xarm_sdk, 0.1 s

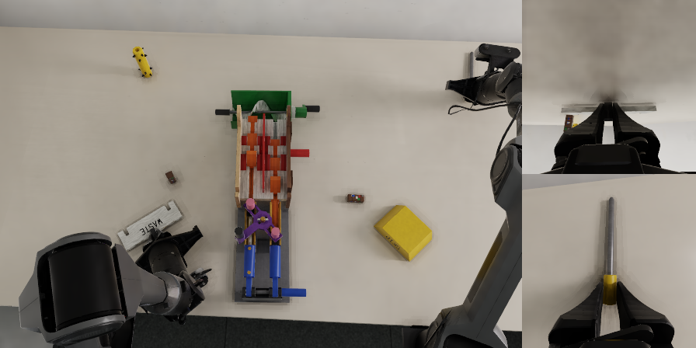R 564 -456 16, 46 -9 -88, -17 -99 1, 15. L 179 242 17, 59 42 -69, -58 81 -1, 9. Camera -3 12 840, 38 3 -93, 5 -100 -1
right.set_servo_cartesian([563.6, -455.7, 16.4, 179.6, -28.1, -9.6])
right.set_gripper_position(136)
left.set_servo_cartesian([179.4, 241.7, 17.3, -179.6, 46.0, -144.1])
left.set_gripper_position(85)

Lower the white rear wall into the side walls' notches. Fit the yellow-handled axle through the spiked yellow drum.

right.set_servo_cartesian([562.2, -455.6, 38.8, 179.6, -28.1, -9.6])
right.set_gripper_position(14)
left.set_servo_cartesian([179.4, 240.8, 40.9, -179.6, 46.0, -144.2])
left.set_gripper_position(0)
